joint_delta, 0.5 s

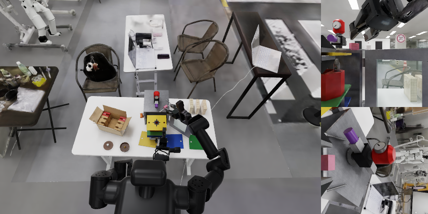R joints -49 -37 40 -93 -51 39 12, 633 -92 269, 66 65 -38, 70 -71 0, 47. L joints -33 4 -87 -93 -77 85 -15, 473 -67 210, 100 -3 0, 0 1 -100, 5. Camera -106 -48 1380, 56 2 -83, 6 -100 2

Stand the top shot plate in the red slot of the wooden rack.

R500500500500500500500502 L499498501500487502487495
